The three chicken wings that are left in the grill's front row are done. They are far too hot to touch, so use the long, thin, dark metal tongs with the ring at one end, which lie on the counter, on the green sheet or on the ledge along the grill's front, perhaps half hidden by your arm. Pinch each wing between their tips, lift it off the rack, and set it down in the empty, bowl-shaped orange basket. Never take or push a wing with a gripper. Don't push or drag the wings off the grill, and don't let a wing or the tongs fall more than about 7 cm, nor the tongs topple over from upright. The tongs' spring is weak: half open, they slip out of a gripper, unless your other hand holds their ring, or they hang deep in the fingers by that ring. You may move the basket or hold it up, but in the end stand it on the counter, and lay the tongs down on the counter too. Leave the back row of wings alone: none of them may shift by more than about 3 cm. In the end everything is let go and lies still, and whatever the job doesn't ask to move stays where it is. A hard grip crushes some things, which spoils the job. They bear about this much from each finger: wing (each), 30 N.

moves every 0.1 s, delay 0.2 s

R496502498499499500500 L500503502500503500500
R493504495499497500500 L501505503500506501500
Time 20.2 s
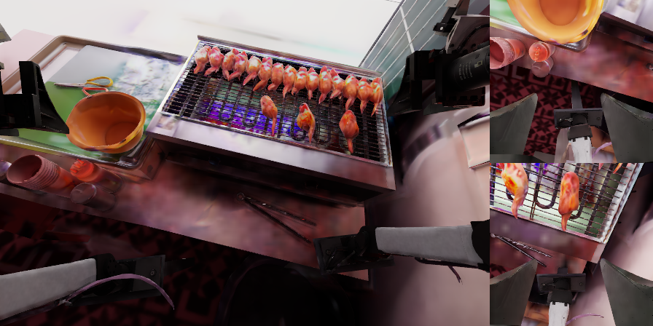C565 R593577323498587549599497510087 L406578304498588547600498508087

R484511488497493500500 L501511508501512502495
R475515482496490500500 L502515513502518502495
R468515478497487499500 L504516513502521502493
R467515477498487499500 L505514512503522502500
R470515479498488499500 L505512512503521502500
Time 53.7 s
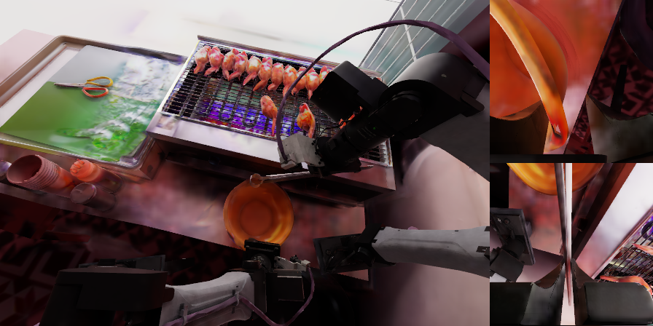C565 R552602293482598498483499599008 L514664255523588541496543410046

L502462484
L509462487500499495500
L517456486499499492500
L514452486498500493500
L513455487498501493500
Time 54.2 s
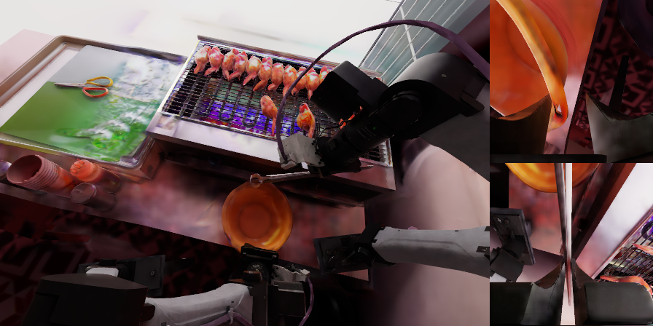C565 R552602293482598498483499599008 L511658251519589541492543410046

L514453488496506492500
L510452489494510493500
L505452491493517495505
L505453492491522494505
L502457493492526495500
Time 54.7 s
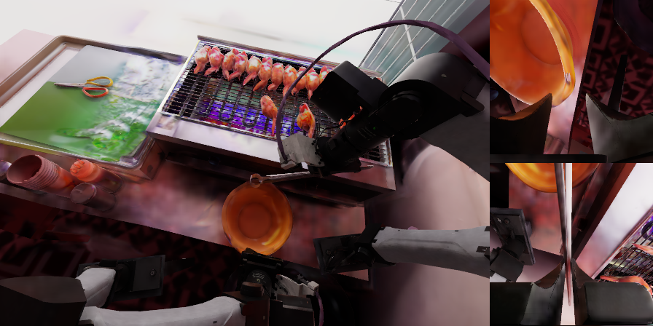C565 R552602293482598498483499599008 L511645247523589538488542410047

L496463494493527497500
L491469496495528498500
L489471497496528498500
L490470496497529496500
L491469496497529495500
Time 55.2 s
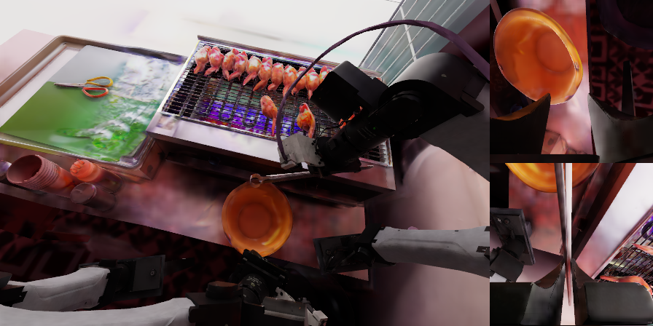C565 R552602293482598498483499599008 L511629245540589523466538414050

R497500499501497501493 L491470495499529494500
R495500498501495502493 L491472495500528494500
R490499495503489504493 L491473494501528493500
R485499493504483506493 L491473494501528492500
R480498490505478509493 L491473494503528491500
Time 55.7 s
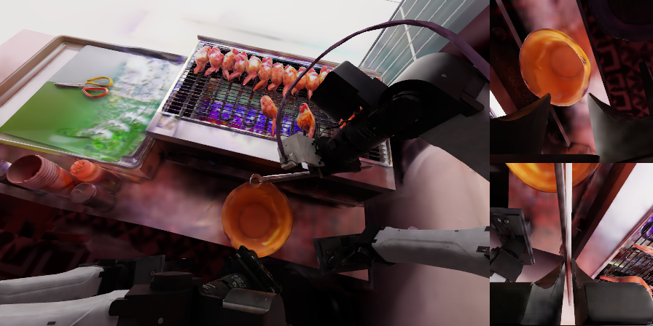C565 R552602293482598498482499598008 L508617245553584509444543429050

R479498487505476510493 L491473494503528490500
R478498486505475510493 L492474493505527489500
R478499485505474510493 L492474493505527489500
R478500485505474510493 L493475492506526488500
R478500485505474510493 L493474492507526488500
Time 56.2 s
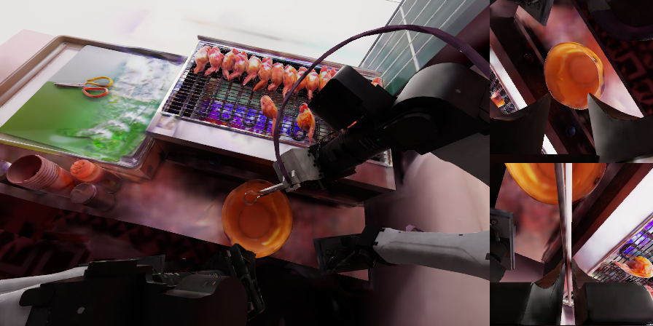C565 R545601291473596500459488590008 L505606245565576496432555451050

R478499485506474510493 L493475491508525487500
R478499485506474510493 L493474491508525486500
R479499485506474510493 L493475491509524486500
R479499484506474510493 L494474491510524485500
R479499484506474510493 L495476490509523486505
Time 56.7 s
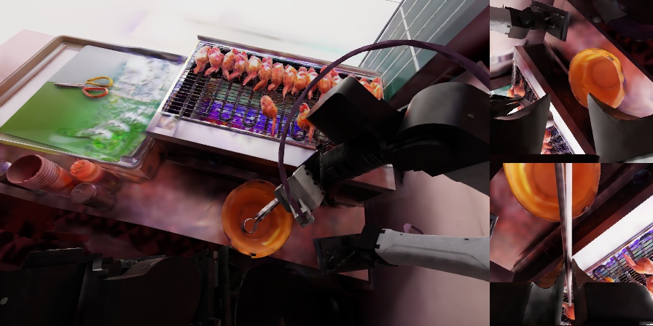C565 R536600288461592499434473570008 L502596244575565485434572479050

R478499484506473510493 L495477490509521486505
R478499484507474510493 L497482490507517489500
R480499484506476509493 L498487491504514492500
R485500485505481507493 L499491492502510495500
R487500487504483507493 L499494493500507496500
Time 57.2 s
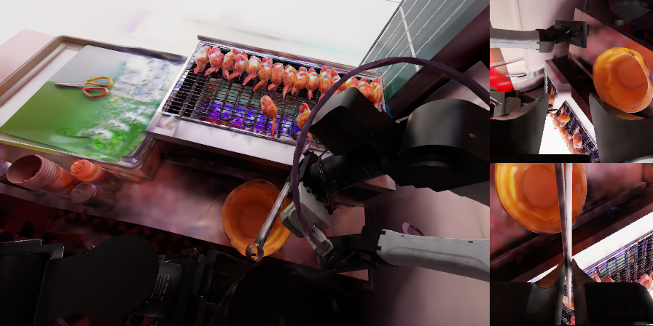C565 R528599285452587495421459545008 L501589243580556478442582501055

R489500487503485507493 L499495494499506497500
R489500487503486506493 L499496495499505498500
R489499487502486506493 L499496495499504498500
R491500489501489505493 L498496495498503498500
R492501489501490505493 L498497496498502499500
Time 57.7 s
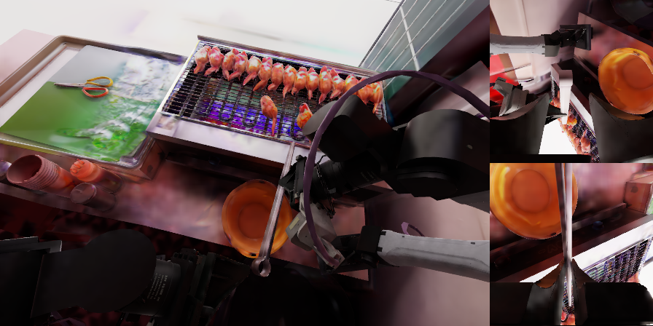C565 R525599283447585492418452530008 L501588243580555475444583505055

R492501489501490505493 L499498497
R494500489501492504493
R495500490500493503493
R497500491499495503493
R497501491499496503493
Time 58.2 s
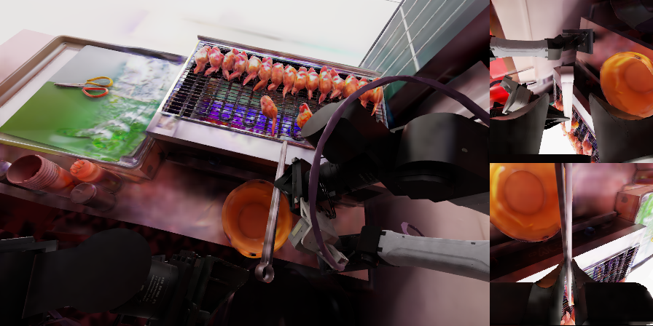C565 R523599283446583490417449522008 L500587241580554473445584505055

R497501492499497502493
R498501492499497502493
R498500493499498502493
R499500495
R499500497
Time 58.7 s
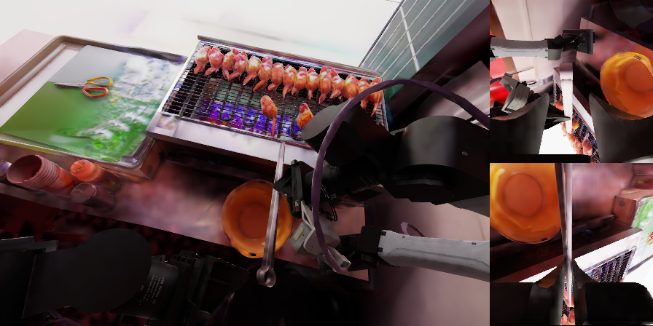C565 R522599281445583488417447520008 L500587241580554473445584505055

hold
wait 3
L505501500
L510503500
L521508499
L532513497
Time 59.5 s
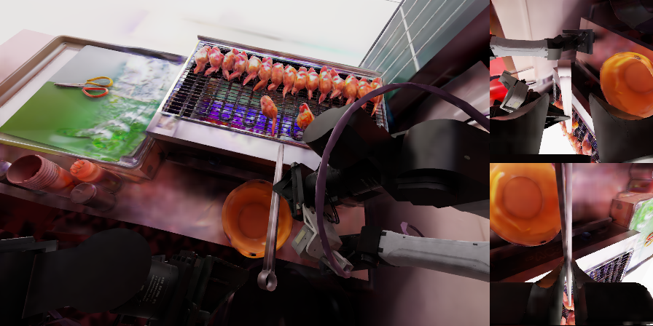C565 R522599280444582487418446519008 L501587242580553473446584504055

L534521495500500501495
L530525495500499503495
L524524495500499503500
L520519494
L514515495
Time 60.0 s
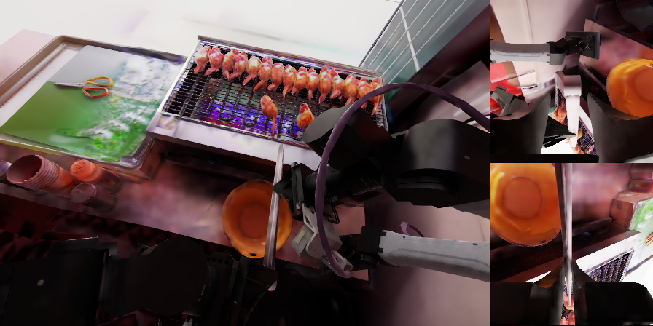C565 R522599280444582487418446519008 L514592241580553472446584505051

L510515495
L505510497
L503508498
L501507499
L501506498
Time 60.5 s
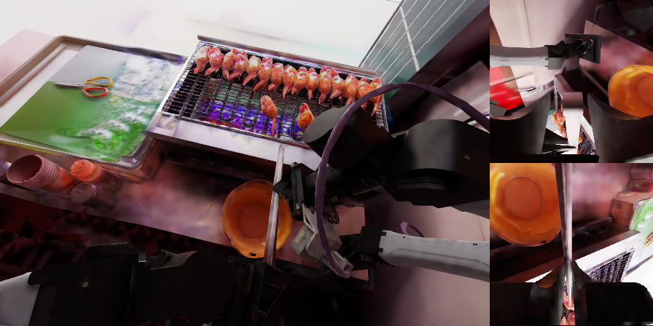C565 R522599280444582487418446520008 L518595239580553473446584504051

L501506498500500501460
L501506498500500501460
L501506498500500501467
L501503499501501501479
L501503499501501501479
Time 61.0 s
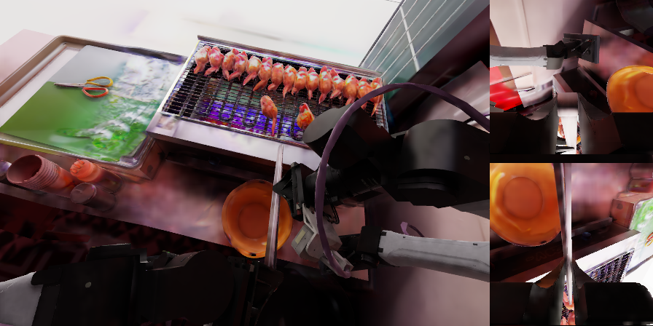C565 R522599280444582487418447519008 L519596239580553473445584504022

L500502499500501500479
R500500501500500500540
R500499500499500500540 L500502499
R500499500499500500540
R500499500500500500540 L500495499
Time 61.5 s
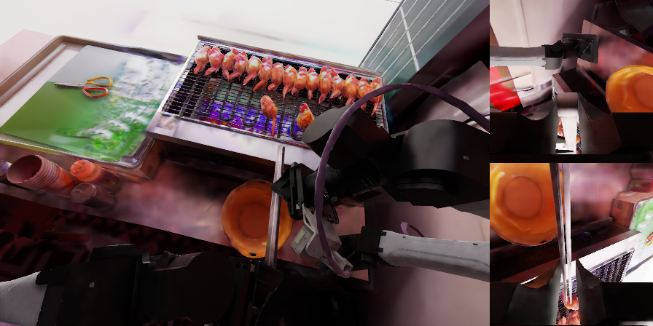C565 R522599280444582488418447519032 L519597239580554474445583504022

R500499501500500500533 L500494499
R500499501500500500515 L500494499
L500495499
L500495499
L500495499
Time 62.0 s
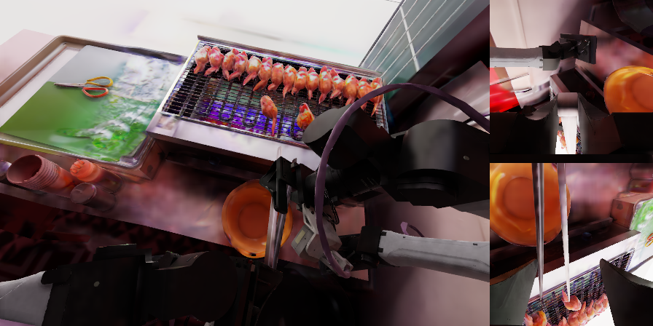C565 R522599280444582487418447520085 L519598239579555473444583504022

R503495502502501499500 L498494500
R505491503504502499500 L496493501
R511481507509505498500 L497494502
R516472510513508497500 L498497502
R516472510513508498500 L499500502
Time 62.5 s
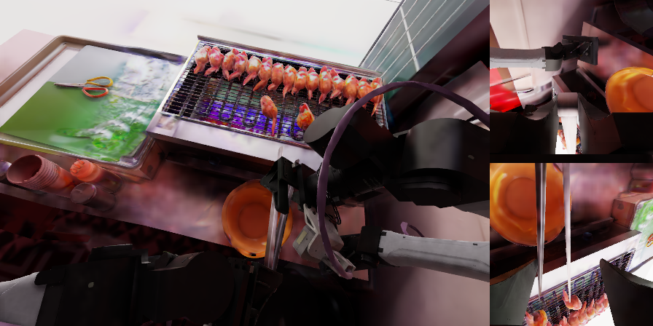C565 R523598280445582488417448520085 L518596239580553472445584504022

R513475511512508499500 L499500503
R510487509496525499500 L499500503
R506494506481543500500 L499501503
R504498504469558501500 L499500503
R504501502462565501500 L500499503
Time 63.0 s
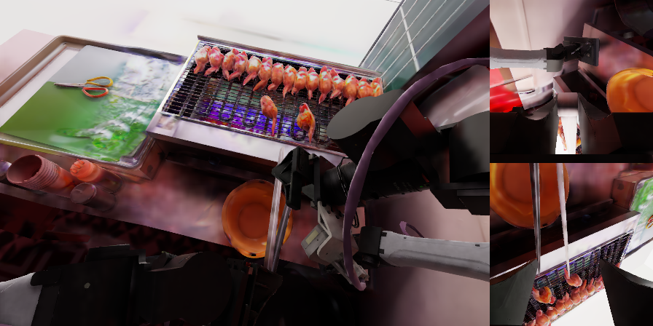C565 R527590282445584501420447528085 L518596238580553471446584504022

R505501501459568502500 L500499503
R504500500459570503500 L500498503
R504500499458571504500 L500498503
R502500497457571504500 L501498503
R501499496456571505500 L501498502
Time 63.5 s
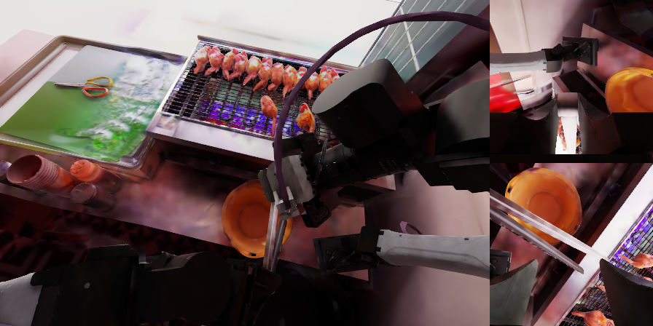C565 R527590283447584505470476592085 L518596238579554471445583504022

R499498496456570505500 L501497501
R498497496456570506500 L501498501
R497497496456569506500 L501498500
R497498496456569505500 L501498500
R498500496455569505500 L501498500
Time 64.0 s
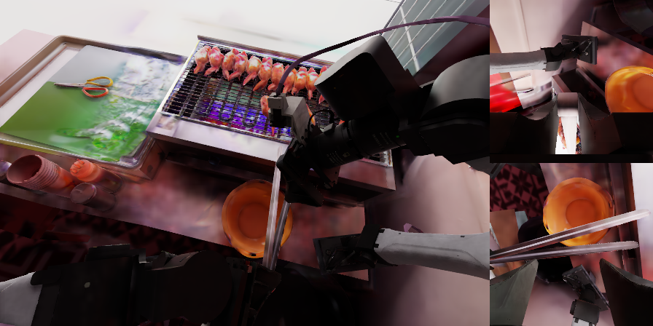C565 R527589283448585507553526580085 L518597239579554472445583504022

R499502502470551502500 L504497505500499498490
R500501509485533499500 L507496511499497496490
R502501522499519494500 L514493522497494493490
R504501537508514489500 L518495530494493491490
R505502536509511489500 L513503522494495495490
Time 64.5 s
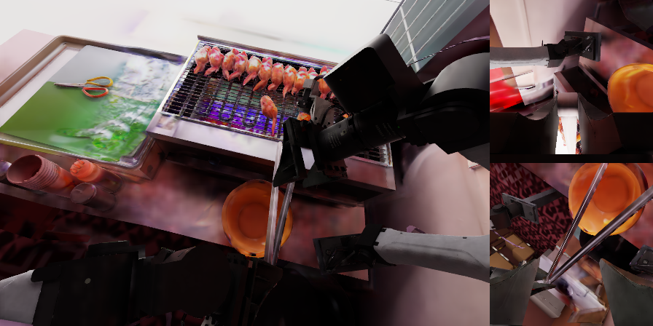C565 R526588284450586506586549517085 L519594242582551475448586503022

R507502539513510488500 L512508521492495496490
R509501542515509487500 L514509523491495495490
R508500541515508488500 L512512523491495496490
R510502542515507487500 L511517524490495498490
R511501545517506486500 L512515525489496497490
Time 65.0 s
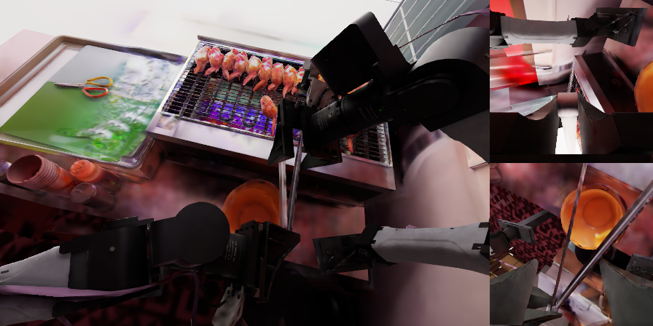C565 R525588296460589520592538512085 L526587256593534484465593496022

R510500542517505486500 L512514524490496497490
R511499544518505486500 L512513525490496497490
R510498547519504486500 L513509527489495495490
R509497544518504488500 L512507526490495495490
R510497545519503488500 L512505528490495494490
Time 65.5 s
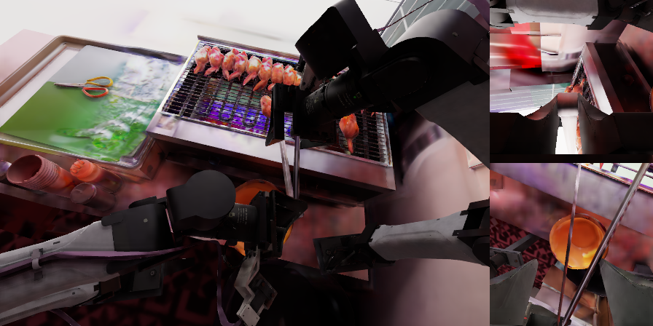C565 R525589309473589536596524512085 L531585269597523492476596487022

R511496546520503487500 L514500530490495493490
R511496544519502488500 L513498530491495493490
R511496541517502488500 L513495527491496493490
R512497536515502489500 L511494523492497493490
R511497532514502490500 L510494520493498494490
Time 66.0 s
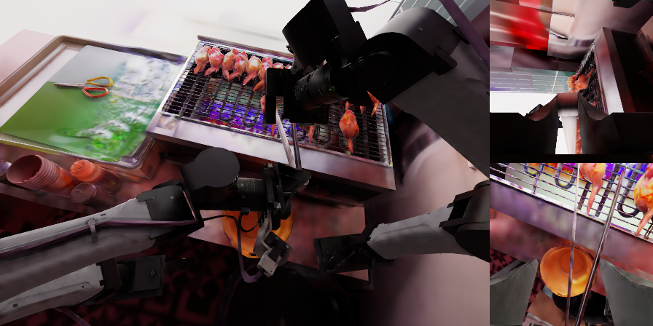C565 R525589323481582554598513515085 L535585284599512501489597477022

R510497527512502491500 L509496516494499495490
R511500523509502491500 L509496512495499496490
R511503519507502491500 L507498508496500497490
R510503517506502492500 L506498507496500497490
R510502516506502493500 L506498508497500497490
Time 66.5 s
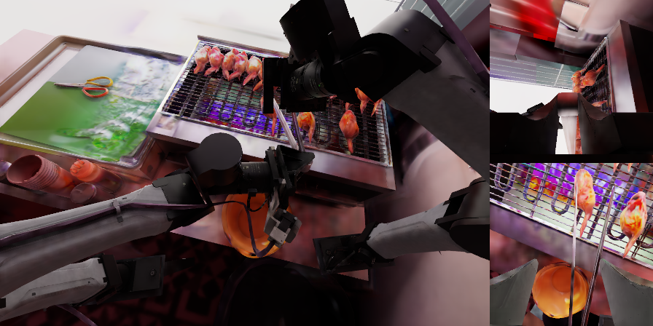C565 R525587332485575564598506517085 L538582292600504506497596472022

R509503516506502493500 L506499509497499498490
R509504515505502493500 L506499508497499498490
R510506514505503493500 L506499508497499497490
R510507512504503493500 L505499507497500498490
R510508510502503493500 L504501505
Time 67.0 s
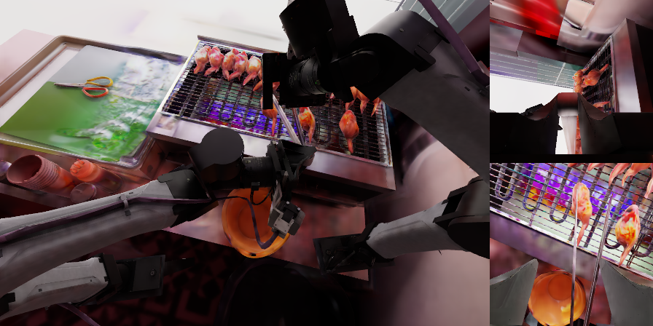C565 R525586336485571569598503518085 L539581295600501508501595470022

R511509507501503493500 L503501503
R510509507501503494500 L504502501
R510507507501503494500 L504503500
R510507506501503495500 L503503500
R508507505501502495500 L502502499
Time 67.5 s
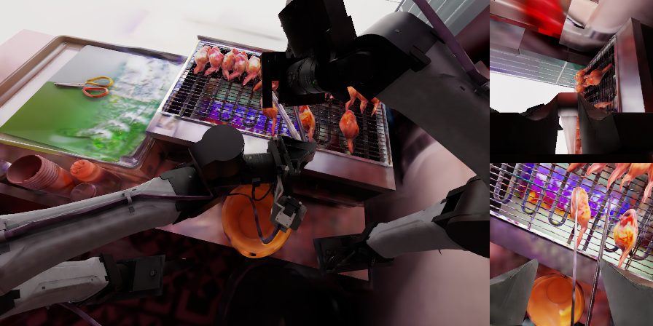C565 R525586337487570570598501518085 L539580297600500508502595469022

R505506503501501497500
R502502502
hold
hold
hold
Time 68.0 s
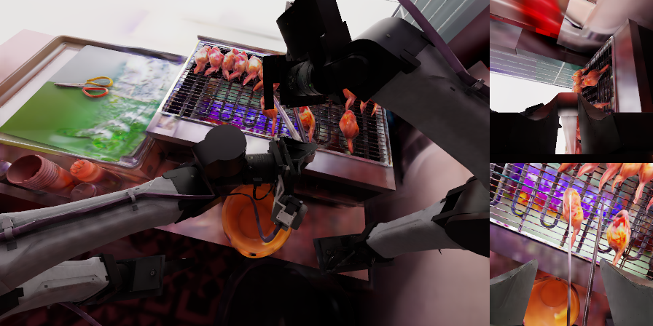C565 R527588338491570571599497516085 L540581296600501508502595468022

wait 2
R501504496499499500500 L503502498500498500490
R503509492498498500500 L506503496499496500490
R508519484496496500490 L512508494497491501490
R511522477495494501490 L518511491495487501490
R508512479496494502494 L514509495495488501490
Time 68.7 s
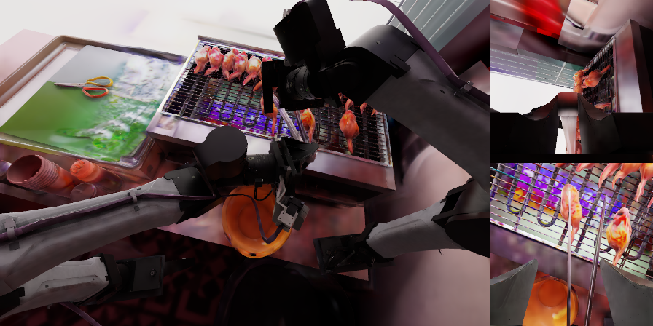C565 R529594337493572569598494516081 L541582295600501509503594467022

R506513481496493503492 L512510501495486501490
R505519483495492503493 L512510505494484501490
R504523491494493502494 L508514514494485501490
R498521503494493502500 L502517521494488501490
R492517515495495503500 L494518531495492500490
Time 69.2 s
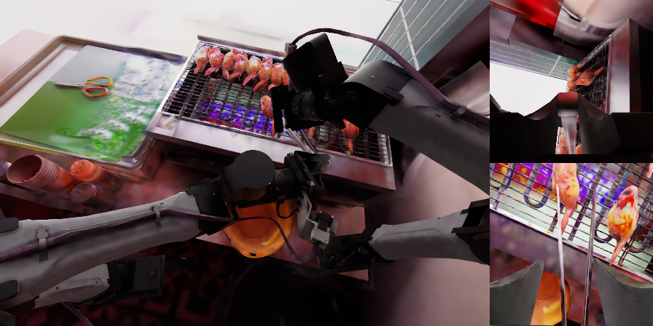C565 R533603331491576564597494522068 L548585293598503520505593463022

R489520522495496501500 L490516536495494499490
R488524521494496500500 L490518533496496499490
R486518520497496502500 L493522524496499500490
R487508514499497504500 L496520512
R488504508500497504500 L496518506
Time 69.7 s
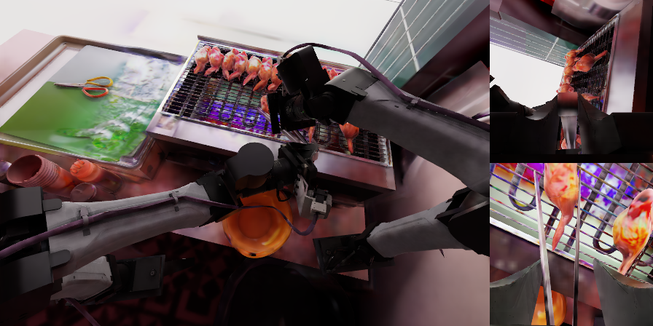C565 R533614338491580559597494524067 L546592304595503530510590458022

R490502503499497503500 L496515503
R491502500498497503500 L495514502498500502490
R493502499498498502500 L495514500498502502490
R493501499498498502500 L495514500498504501490
R493501499498498502460 L495514500498503501490
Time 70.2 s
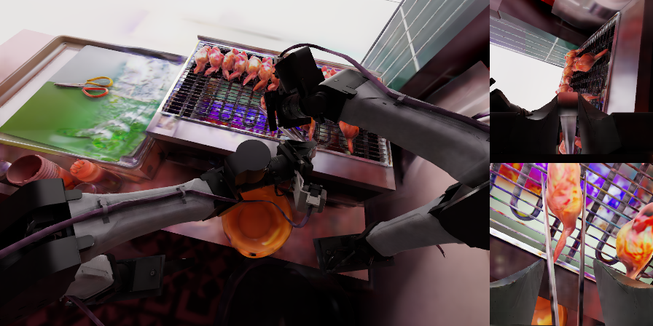C565 R532616341489579560597495525067 L547594306596502528511590458022

R493502499498498502460 L495514499498502501490
R493501499498498502460 L494514499498501502490
R495502498498499502466 L494514499498500502490
R495502498498499502466 L494514499498500502490
R496501498498499501466 L495513499497500503490
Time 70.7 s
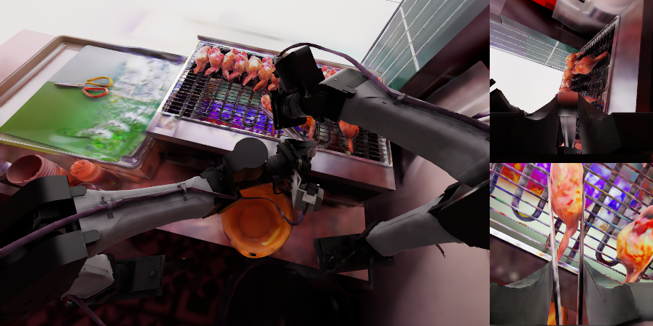C565 R531616342488579560597495526035 L546594307597500525511590458022

R497497496499499501490 L497509497498500503490
R498493494500499502490 L498505495498499503490
R499484490502498502490 L500497490499498503490
R500475485503497503490 L501490484500497504490
R500466481505497503490 L502482481502496503490
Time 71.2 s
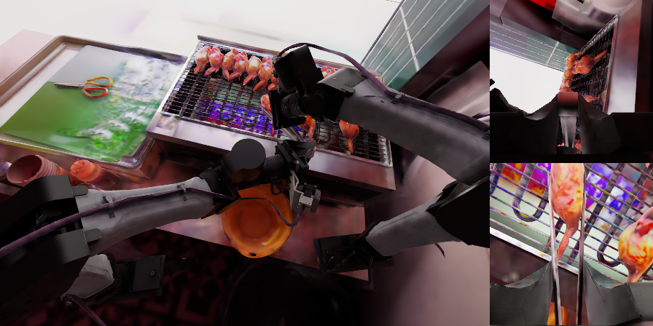C565 R531616342488580559597496526035 L546595306597501525510591459022

R501459480507496503490 L503476480503496502490
R502458486510497503490 L503476485505496502490
R503459491510498503490 L503478489505497501490
R505465495510499502490 L503483494504498500490
R505470498509499501490 L503486496503498500490
